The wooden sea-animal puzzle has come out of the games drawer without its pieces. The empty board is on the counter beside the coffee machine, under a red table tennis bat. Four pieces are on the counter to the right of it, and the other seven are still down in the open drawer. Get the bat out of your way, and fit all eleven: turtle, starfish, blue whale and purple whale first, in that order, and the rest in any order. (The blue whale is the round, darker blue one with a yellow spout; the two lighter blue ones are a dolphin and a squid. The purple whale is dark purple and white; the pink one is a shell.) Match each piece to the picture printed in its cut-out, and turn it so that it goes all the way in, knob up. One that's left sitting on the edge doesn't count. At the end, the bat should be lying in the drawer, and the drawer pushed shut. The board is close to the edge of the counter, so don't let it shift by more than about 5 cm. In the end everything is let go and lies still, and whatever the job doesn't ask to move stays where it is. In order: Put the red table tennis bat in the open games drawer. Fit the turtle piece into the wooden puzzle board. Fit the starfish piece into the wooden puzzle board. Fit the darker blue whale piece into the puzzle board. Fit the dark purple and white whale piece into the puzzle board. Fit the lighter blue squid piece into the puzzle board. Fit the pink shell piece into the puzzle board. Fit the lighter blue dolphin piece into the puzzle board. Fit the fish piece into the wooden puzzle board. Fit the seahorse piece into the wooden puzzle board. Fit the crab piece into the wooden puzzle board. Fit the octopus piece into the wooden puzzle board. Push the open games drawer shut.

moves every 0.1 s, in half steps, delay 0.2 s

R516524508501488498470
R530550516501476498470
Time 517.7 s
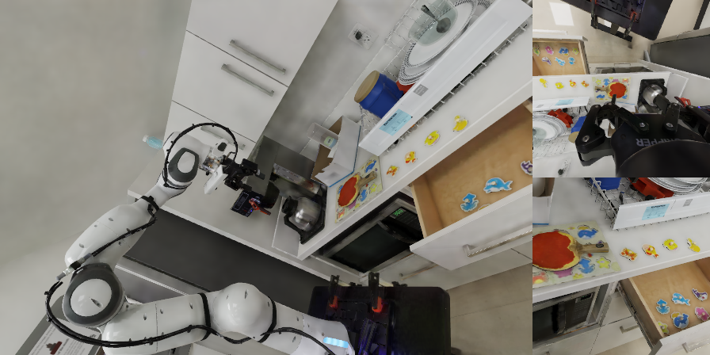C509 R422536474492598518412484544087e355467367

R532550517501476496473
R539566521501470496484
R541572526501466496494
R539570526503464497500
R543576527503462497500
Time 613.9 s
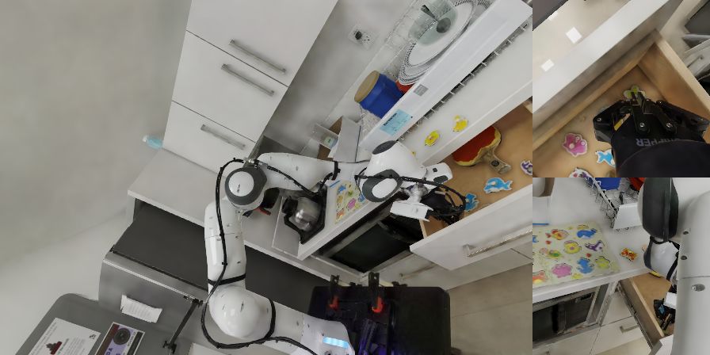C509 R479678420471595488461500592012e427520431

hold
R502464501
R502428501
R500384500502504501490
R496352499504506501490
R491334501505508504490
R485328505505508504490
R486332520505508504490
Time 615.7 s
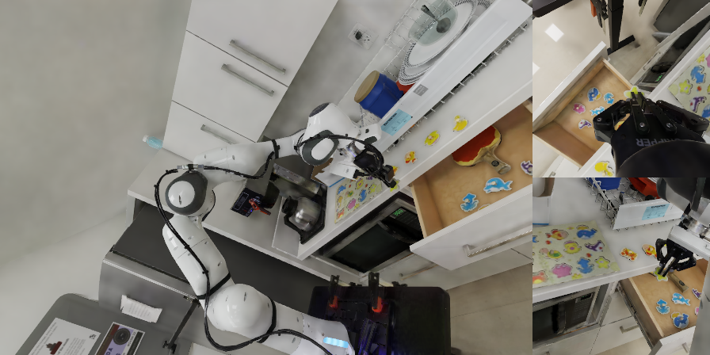C509 R482626447473596503473489596012e408489425

R512512575499504504490
R506514579499506504490
R501512592500506504490
R503510572499504504490e512530524
R490510571499504504490e507522522
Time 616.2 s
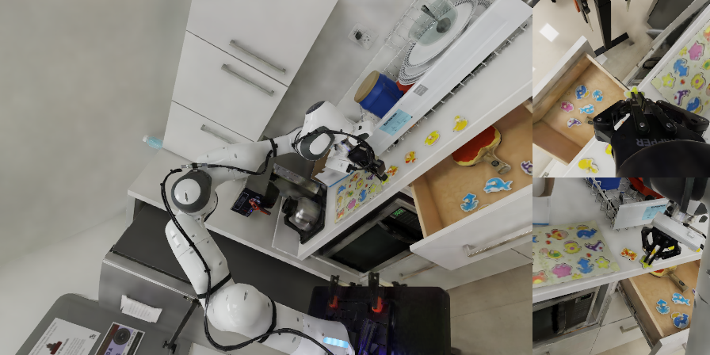C509 R481625461473596506476487596012e408491428

R478510569500506504490
R470510574500506504490
R480508559
R473506558500506500490
R470506555503506499490
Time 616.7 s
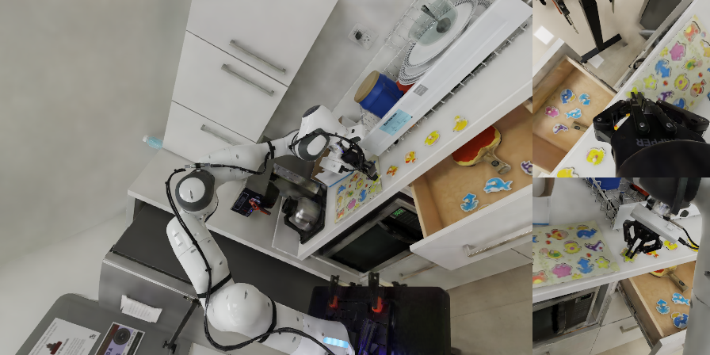C509 R475626474471595508478486597012e406492430

R467508554503506499490
R465508547503506499490
R471506532
R479508522
R485512516
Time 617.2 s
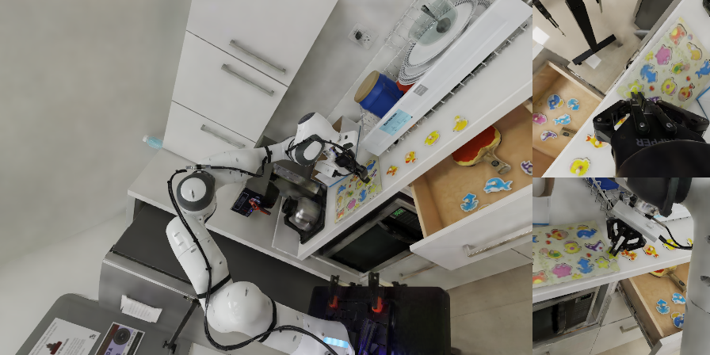C509 R468627483472595510480484597012e404492432

R489514513502504501490
R491516512
R491518512
R493520512
R495520513500504500490
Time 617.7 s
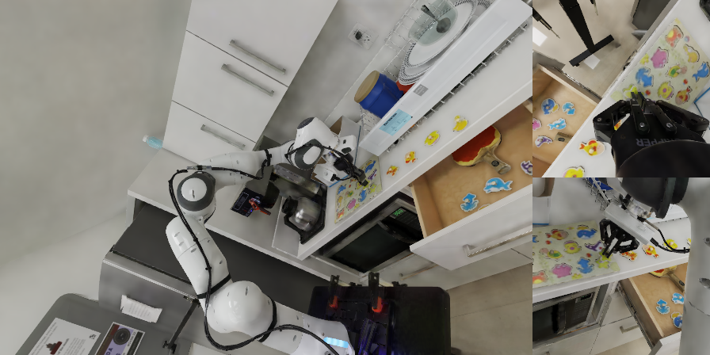C509 R465629485471595511481483597012e403492433

R498520510
R502518507
R504516506
R507514505
R507514505
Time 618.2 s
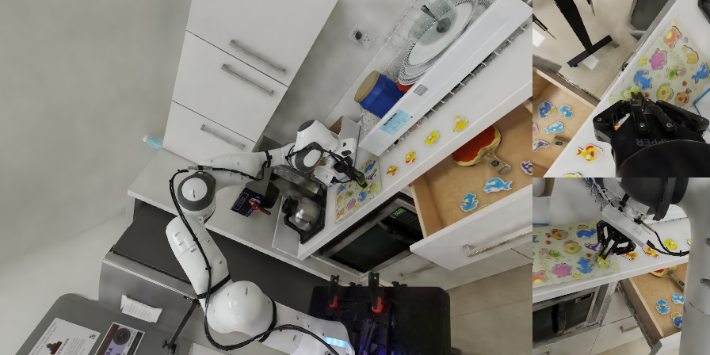C509 R464630486471595512482483597012e403492434

R507512505
R507510505
R509506505
R509502505
R507498503
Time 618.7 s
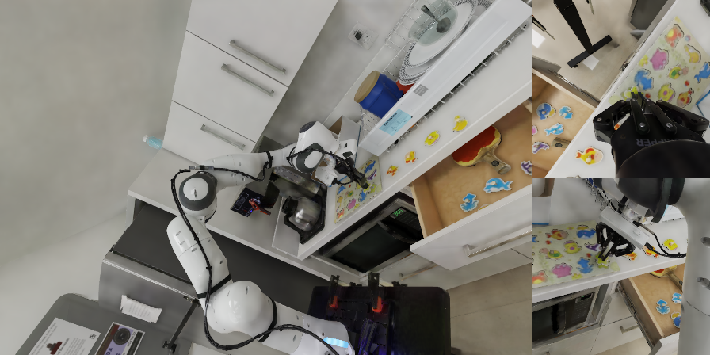C509 R464632487472595512483483597012e403493434

R504498501
hold
hold
R496498499
R496498499
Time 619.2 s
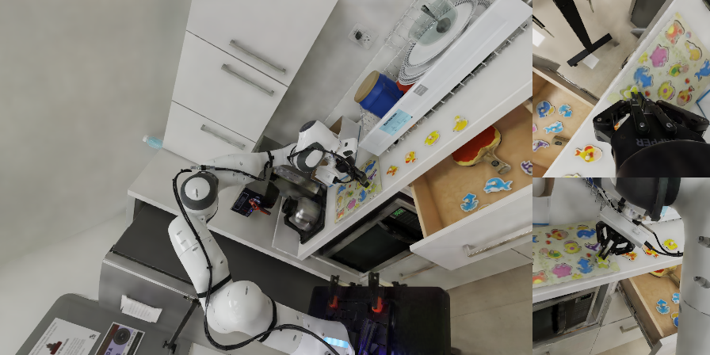C509 R465632487472595511483483597012e403493435

R496498499
R496498499
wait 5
R502498494500502500490
R502498490500504500490
R502500490
R498500493
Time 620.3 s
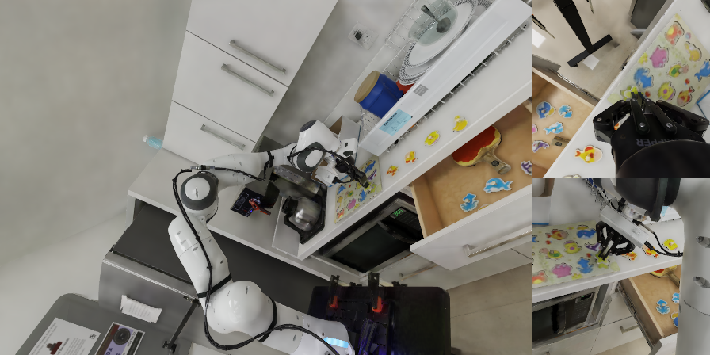C509 R465632487472595511484484597012e403494435

R496504494
R495508496
R495512496
R496514494
R496516494
R497514497
R499512497
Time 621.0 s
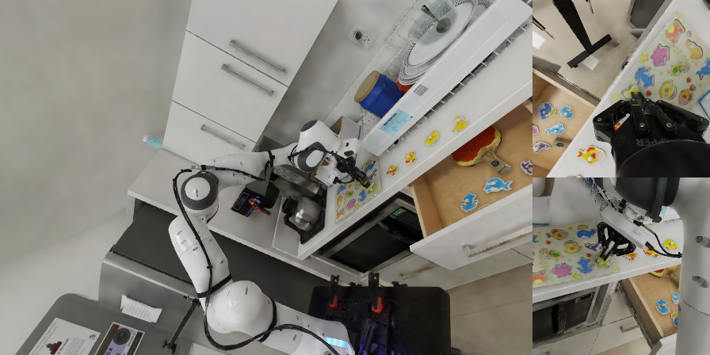C509 R465633486472595512485484598012e403494435

R499510497
R500508500
R500508500
R500508500
R500506500
R502506501
R502504501
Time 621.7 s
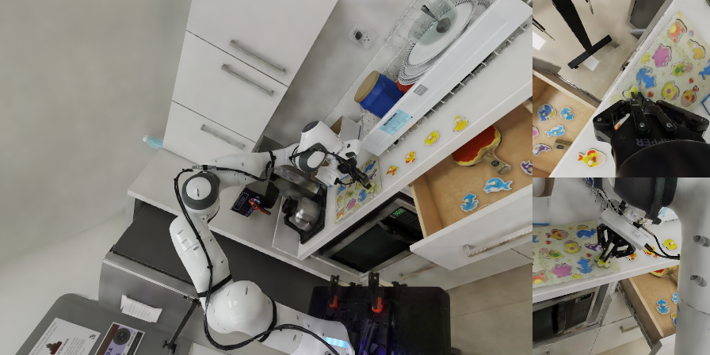C509 R465634486471595511485484598012e404494436

hold
hold
R501500496
R500498496
R499498497
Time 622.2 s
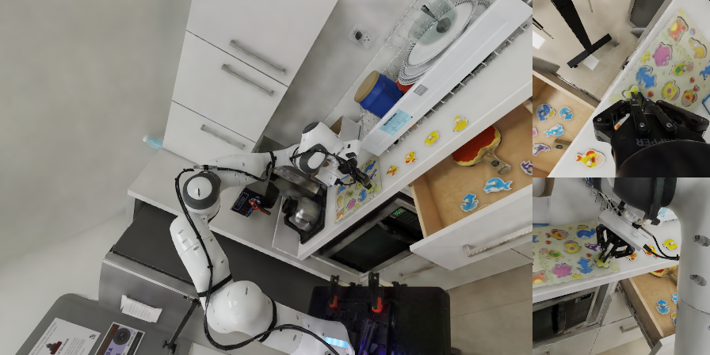C509 R465635486472595512485484598012e404495436

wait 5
R499496497
R498496495
R498496493
R497496492
R498494493
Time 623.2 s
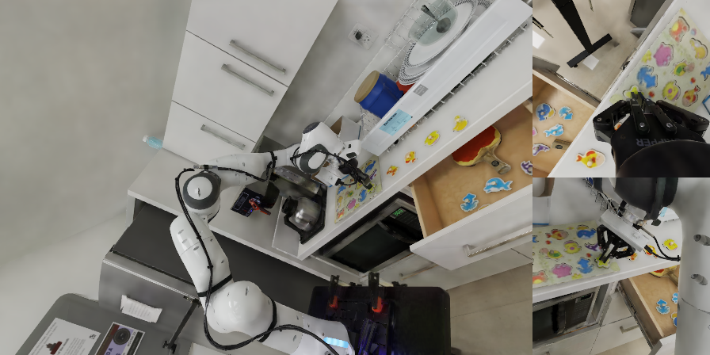C509 R465635486472595512485484597012e404495436

R499492491
R499492491
R499492491
R498494493
R500494496
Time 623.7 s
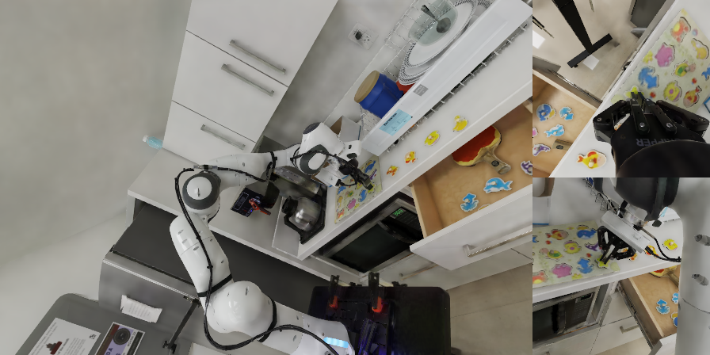C509 R465635485472595512485484597012e404494435

R500494496
R499494497
R499494497
R501496498
hold
hold
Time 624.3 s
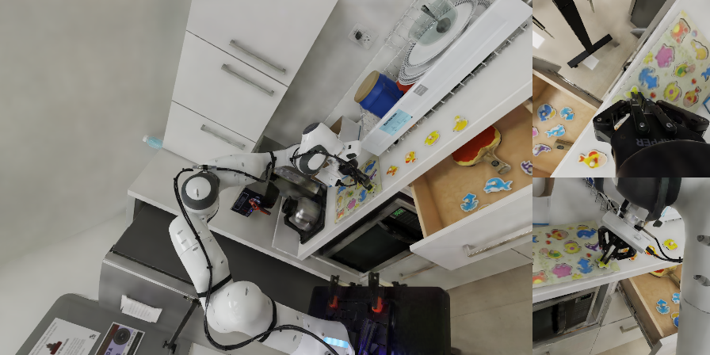C509 R464634485472595512485483597012e404494435

hold
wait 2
R500500500500500500514
R500500500500500500514
R500490500500500500514
R500482500500500500506
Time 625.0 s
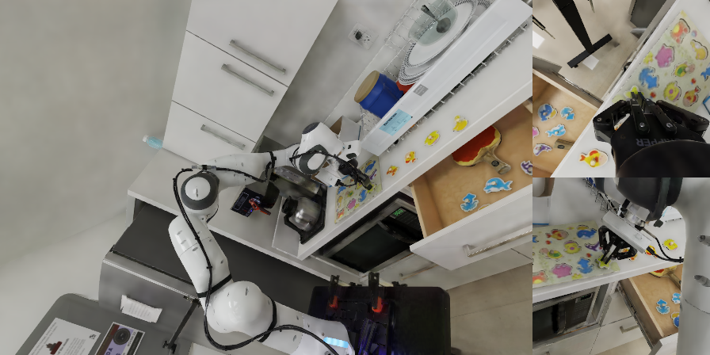C509 R465634484472595512485483597020e404493434

R500466500
R498454499
R494460498
R491472496
R488486493
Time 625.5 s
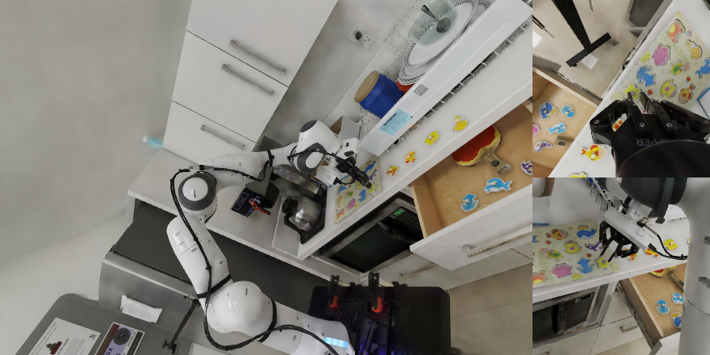C509 R466630485473595514485481597025e403492433

R488494493495498502500
R492498493493498502500
R496498494
hold
hold
